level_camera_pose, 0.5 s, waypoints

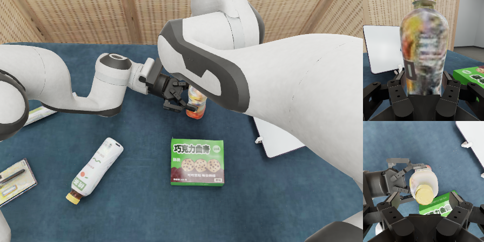R 58 640 394, -2 100 -3, 90 1 -44, 81. L 54 770 396, 94 9 -34, -34 -1 -94, 58. Camera 863, 1 92 38, 100 -1 0
R514660349498600497590501456081 L513692349594509466466499406058

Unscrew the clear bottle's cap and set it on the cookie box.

R515661349500600500590500456081 L513692349593508465465500406018
